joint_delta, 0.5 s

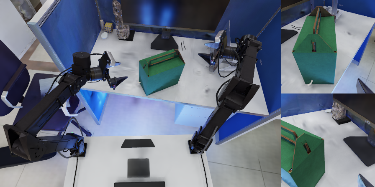R joints -30 108 106 -68 -71 -70, 428 -348 277, 55 77 -32, 82 -58 0, 86. L joints -21 69 59 -14 41 20, 297 70 279, 38 -87 -30, -92 -40 -1, 87. Camera -164 0 858, 50 -2 -86, -3 -100 1

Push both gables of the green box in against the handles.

R477525548401484424501 L526466494451526518501
